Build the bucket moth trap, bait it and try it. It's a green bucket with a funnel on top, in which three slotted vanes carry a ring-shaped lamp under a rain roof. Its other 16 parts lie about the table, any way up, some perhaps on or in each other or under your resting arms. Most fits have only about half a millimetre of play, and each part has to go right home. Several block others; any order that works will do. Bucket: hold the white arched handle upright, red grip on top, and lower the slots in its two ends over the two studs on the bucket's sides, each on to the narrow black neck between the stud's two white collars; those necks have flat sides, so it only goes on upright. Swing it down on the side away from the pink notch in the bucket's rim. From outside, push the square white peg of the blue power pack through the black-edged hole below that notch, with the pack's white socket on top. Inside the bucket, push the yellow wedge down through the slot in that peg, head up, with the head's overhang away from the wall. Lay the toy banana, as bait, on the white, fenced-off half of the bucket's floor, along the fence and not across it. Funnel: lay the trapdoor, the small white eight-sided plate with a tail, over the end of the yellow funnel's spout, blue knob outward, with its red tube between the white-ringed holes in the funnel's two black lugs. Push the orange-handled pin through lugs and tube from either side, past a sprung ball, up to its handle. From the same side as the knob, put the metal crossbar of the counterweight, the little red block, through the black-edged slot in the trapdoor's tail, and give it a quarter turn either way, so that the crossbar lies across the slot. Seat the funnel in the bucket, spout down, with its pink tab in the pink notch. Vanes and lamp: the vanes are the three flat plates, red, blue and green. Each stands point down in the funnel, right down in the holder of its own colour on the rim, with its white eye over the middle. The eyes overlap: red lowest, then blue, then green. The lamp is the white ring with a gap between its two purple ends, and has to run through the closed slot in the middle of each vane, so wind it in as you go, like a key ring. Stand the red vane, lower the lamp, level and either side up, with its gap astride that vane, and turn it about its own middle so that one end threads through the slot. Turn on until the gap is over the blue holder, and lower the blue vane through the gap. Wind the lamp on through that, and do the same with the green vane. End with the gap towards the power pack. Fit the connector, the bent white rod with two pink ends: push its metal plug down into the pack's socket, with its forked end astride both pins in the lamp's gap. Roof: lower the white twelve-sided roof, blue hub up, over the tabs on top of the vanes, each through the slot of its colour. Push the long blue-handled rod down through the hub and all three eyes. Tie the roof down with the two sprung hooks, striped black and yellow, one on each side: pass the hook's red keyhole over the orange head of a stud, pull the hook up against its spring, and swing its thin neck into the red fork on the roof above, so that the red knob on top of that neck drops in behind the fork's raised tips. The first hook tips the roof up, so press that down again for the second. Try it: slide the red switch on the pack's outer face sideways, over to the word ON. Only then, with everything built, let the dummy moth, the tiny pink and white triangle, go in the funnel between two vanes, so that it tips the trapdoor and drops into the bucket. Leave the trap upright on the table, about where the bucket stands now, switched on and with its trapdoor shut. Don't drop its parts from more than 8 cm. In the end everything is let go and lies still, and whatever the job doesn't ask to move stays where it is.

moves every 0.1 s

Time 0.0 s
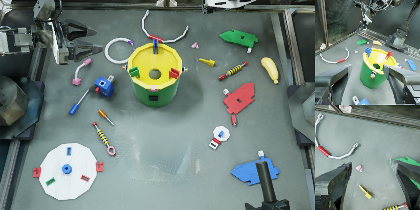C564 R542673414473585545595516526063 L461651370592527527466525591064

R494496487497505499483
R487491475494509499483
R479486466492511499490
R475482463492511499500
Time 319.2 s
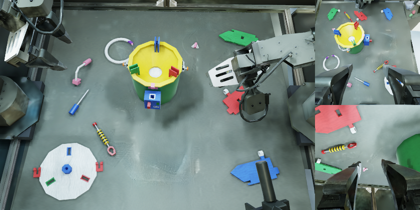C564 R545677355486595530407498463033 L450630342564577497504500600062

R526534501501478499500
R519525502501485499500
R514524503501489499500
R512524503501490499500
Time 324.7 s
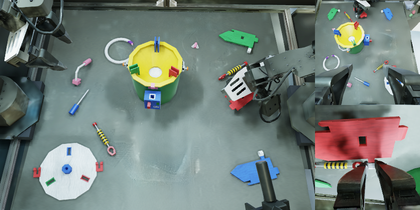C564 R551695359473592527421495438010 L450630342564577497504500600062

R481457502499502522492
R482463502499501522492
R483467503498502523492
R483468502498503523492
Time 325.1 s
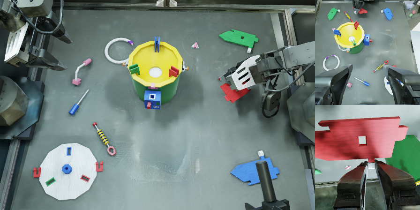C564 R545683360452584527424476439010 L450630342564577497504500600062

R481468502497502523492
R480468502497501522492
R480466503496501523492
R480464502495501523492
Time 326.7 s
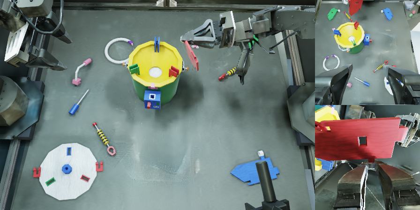C564 R512641361403518485487406468010 L450630342564577497504500600062

R475484503485484506492
R475485503485483505492
R476486504486482504492
R476487503487481503492
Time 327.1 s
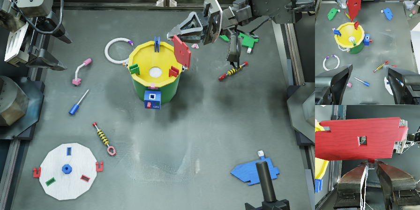C564 R504639362408510462496401484010 L450630342564577497504500600062

R477488503489481502492
R478490504490480502492
R482498503491482501492
R486502504494485502492
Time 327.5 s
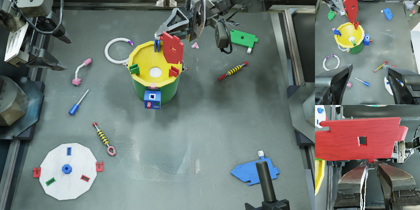C564 R497640362420504441498400495010 L450630342564577497504500600062

R491500504496491502492
R494498503498496502492
R497499503
R497499502
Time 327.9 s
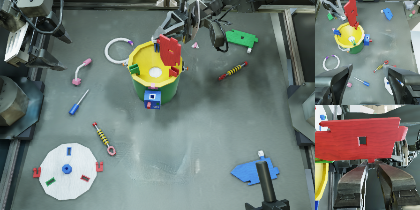C564 R496643362423503436498400497010 L450630342564577497504500600062

R498500503499499501492
R498496503
R498497503
R498497504
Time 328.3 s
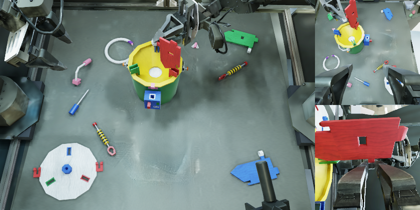C564 R496646362424503435498400498010 L450630342564577497504500600062

R499497503
R499494503
R498494502
R498493503
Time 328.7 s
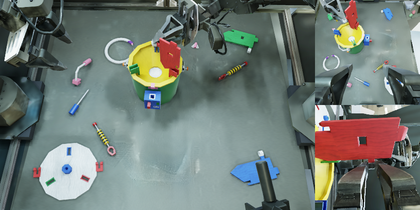C564 R496647362424503435498400498010 L450630342564577497504500600062

R499493503
R499492502
R499491502
R499492502
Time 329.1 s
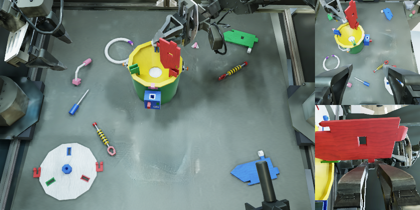C564 R496647363424503435498400498010 L450630342564577497504500600062

R499493502
R499495502
R499495501
R500497500
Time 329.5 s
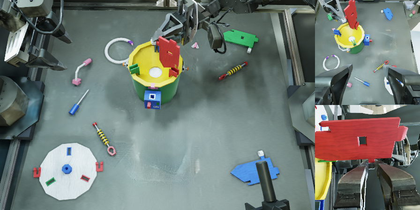C564 R495646363424502435499400498010 L450630342564577497504500600062

R500497500
R501498501
hold
hold
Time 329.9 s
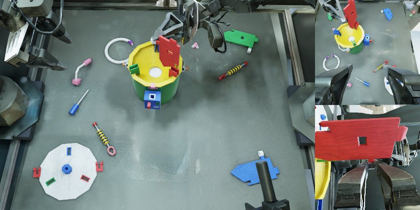C564 R495645363424502435499400498010 L450630342564577497504500600062

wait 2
R499502500
hold
R499503500
R499503500
R498503500
R499503500
R499504500
R499504500
R499505500
R499506500
R499505500
R499505500
R499507500
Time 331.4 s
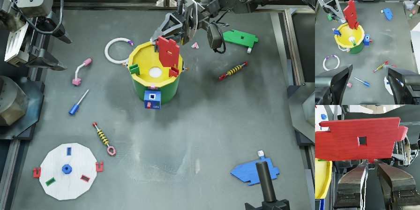C564 R495646363424502435499400498010 L450630342564577497504500600062

R500507499
R499508500
R500509499
R500509500
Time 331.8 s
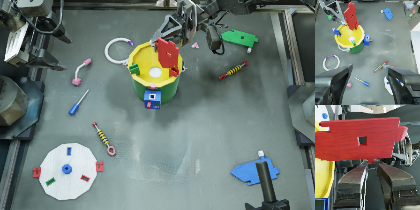C564 R495648364424502435500400498010 L450630342564577497504500600062

R500510499
R500509499
R500510499
R501510498
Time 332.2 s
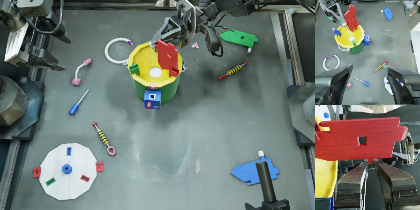C564 R494650364424502435500400498010 L450630342564577497504500600062

R501508498
R501508498
R501508498
R503508498
